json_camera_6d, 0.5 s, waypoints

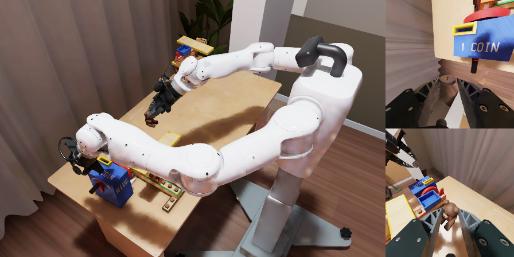R -174 -59 1158, -73 61 32, -22 -65 73, 28. L -394 139 989, -50 50 71, 74 67 5, 35. Camera 1036, 0 -70 -71
{"right": {"position": [-0.174, -0.059, 1.158], "rotation": [-0.653, -0.459, -0.603, -0.220, -0.647, 0.730], "gripper": 0.028}, "left": {"position": [-0.394, 0.139, 0.989], "rotation": [0.448, -0.547, 0.707, 0.742, 0.668, 0.046], "gripper": 0.035}}

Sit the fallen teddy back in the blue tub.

{"right": {"position": [-0.224, -0.028, 1.087], "rotation": [-0.663, -0.503, -0.554, -0.129, -0.652, 0.747], "gripper": 0.000}, "left": {"position": [-0.394, 0.139, 0.989], "rotation": [0.444, -0.546, 0.710, 0.747, 0.664, 0.043], "gripper": 0.000}}
